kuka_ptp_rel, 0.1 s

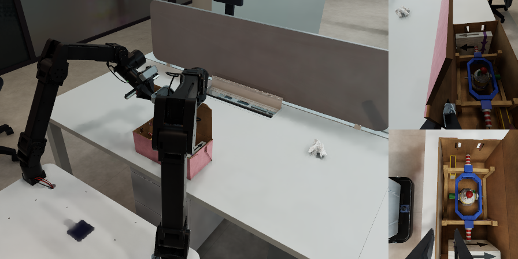R joints 26 98 88 -57 -29 -58, 314 -51 187, 7 59 -81, 100 -1 8, 21. L joints -6 120 101 -56 59 81, 428 109 174, 4 -87 -49, -99 3 -13, 4. Camera -411 -663 833, 67 48 -57, 58 -81 0

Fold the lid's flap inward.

R: PTP_REL {A1 -0.80, A2 0.93, A3 4.66, A4 -1.89, A5 -0.72, A6 -1.28}
R: GRIP(22.0)
L: GRIP(0.0)
